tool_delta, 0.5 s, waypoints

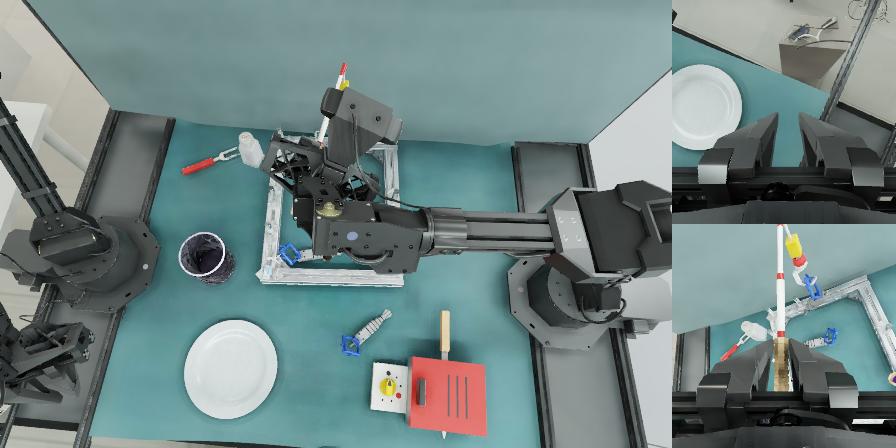R -24 478 303, -7 58 81, 90 39 -20, 14. L -388 587 -31, 19 82 -54, -94 -1 -34, 19. Camera 802, 1 93 36, 100 -1 0

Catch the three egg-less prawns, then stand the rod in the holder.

R521484483501500502486 L500500500500500500501
